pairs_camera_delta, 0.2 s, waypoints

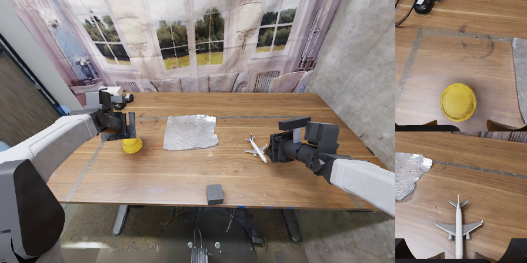R 290 81 589, -21 -17 96, 97 -19 18, 43. L -299 27 631, -8 4 100, 99 -10 9, 74. Camera 572, -1 -69 -72

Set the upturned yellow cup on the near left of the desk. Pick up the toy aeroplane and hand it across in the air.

R: position x=+0 y=+11 z=+12 rotation rx=-1.6 ry=-0.8 rz=-0.7 grip=+1 | L: position x=-5 y=+15 z=+12 rotation rx=-3.1 ry=-0.3 rz=-1.0
